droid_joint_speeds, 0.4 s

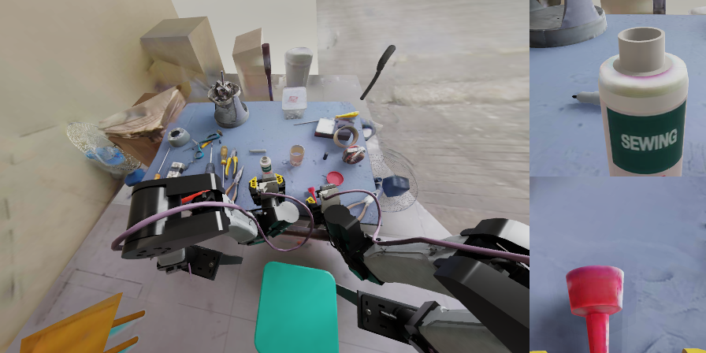R joints 49 104 19 53 22 12, 283 -80 28, 80 35 -49, 41 -91 2, 47. L joints -60 118 35 54 -81 -26, 301 112 81, 92 37 -7, 37 -93 -4, 65. Camera 60 -2 568, 45 21 -87, 23 -97 -12

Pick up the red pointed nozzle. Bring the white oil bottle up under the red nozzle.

[-0.05, 0.21, 0.06, 0.17, -0.08, -0.05, 0.51, 0.16, 0.16, 0.04, 0.37, 0.16, 0.26, 0.32]
